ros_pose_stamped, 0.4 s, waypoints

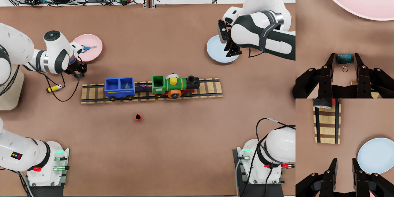R 445 -362 242, 0 -1 -100, 100 10 0, 31. L 458 423 11, 0 0 -100, 12 -99 0, 42. Camera -94 16 1035, 36 1 -93, -1 -100 -1
right_pose: {position: {x: 0.4445, y: -0.3617, z: 0.2425}, orientation: {x: 0.672, y: 0.741, z: -0.001, w: 0.003}}
right_gripper: {position: 0.0306}
left_pose: {position: {x: 0.4582, y: 0.4229, z: 0.0111}, orientation: {x: 0.998, y: 0.060, z: -0.001, w: 0.001}}
left_gripper: {position: 0.0420}

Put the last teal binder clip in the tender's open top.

right_pose: {position: {x: 0.4445, y: -0.3617, z: 0.2424}, orientation: {x: 0.672, y: 0.741, z: -0.001, w: 0.003}}
right_gripper: {position: 0.0309}
left_pose: {position: {x: 0.4564, y: 0.4229, z: 0.0130}, orientation: {x: 0.998, y: 0.061, z: 0.001, w: 0.001}}
left_gripper: {position: 0.0001}
